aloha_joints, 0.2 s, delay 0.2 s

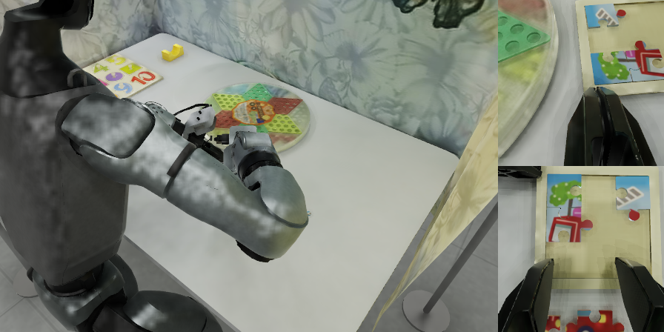R joints -37 -63 40 -29 75 50 -17, 239 -112 30, 43 35 -83, 63 -78 0, 44. L joints -21 14 -24 -14 6 44 -34, 273 -23 13, 45 -69 -56, -84 -54 -1, 0. Camera -156 -451 579, 55 46 -70, 64 -77 0
[-0.364, 0.245, -0.419, -0.248, 0.100, 0.771, -0.594, 0.00, -0.637, -1.096, 0.698, -0.510, 1.305, 0.866, -0.293, 0.53]

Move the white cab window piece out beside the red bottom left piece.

[-0.355, 0.248, -0.419, -0.243, 0.102, 0.786, -0.592, 0.00, -0.711, -0.990, 0.719, -0.468, 1.353, 0.925, -0.395, 0.54]
